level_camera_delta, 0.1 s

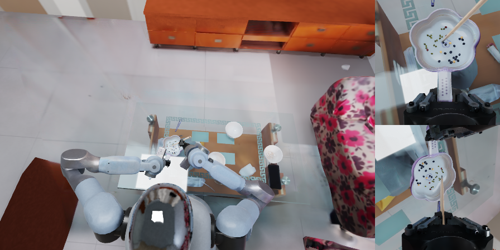R -18 1083 402, -29 76 59, -77 -55 32, 5. L -111 1202 311, 12 94 32, 93 0 -36, 28. Camera 1226, 2 90 43, 100 -2 0

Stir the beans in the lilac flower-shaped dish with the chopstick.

R502499501498501501495 L500500500500500500532
